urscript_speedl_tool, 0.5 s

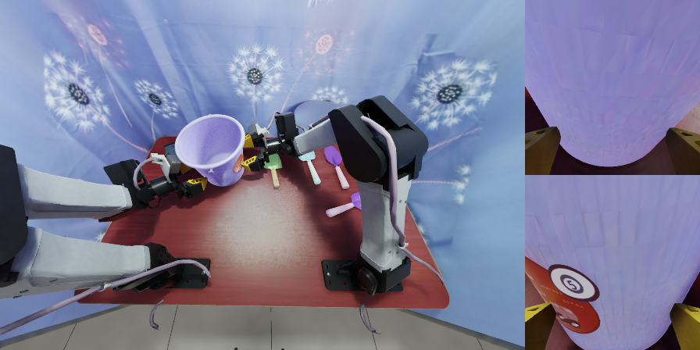R -75 418 338, -97 13 -20, -20 4 98, 87. L -223 422 267, 76 22 61, 63 -6 -77, 82. Camera 496, -1 86 51, 100 1 0

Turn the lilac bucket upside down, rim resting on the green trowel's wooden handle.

speedl(in_tool([0.116, -0.039, -0.036, -0.01, 0.00, 0.44]), a=5) # right
rq_move(22) # right
speedl(in_tool([0.114, 0.031, -0.003, -0.16, 0.06, -0.41]), a=5) # left
rq_move(36) # left
